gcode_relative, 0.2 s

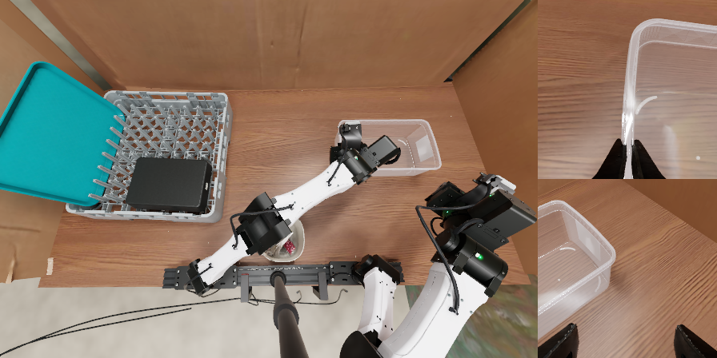R 200 -429 262, 61 -55 -58, -67 -74 1, 57. L 395 -202 158, 73 -7 -68, 1 -99 10, 6. Camera 70 36 790, 33 0 -95, -2 -100 -1

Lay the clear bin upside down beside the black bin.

T1 G91 G1 X0.0 Y0.0 Z0.0 A0.0 B0.0 C0.0 S57.1
T2 G91 G1 X5.8 Y14.0 Z13.0 A2.8 B-1.5 C-0.4 S0.0
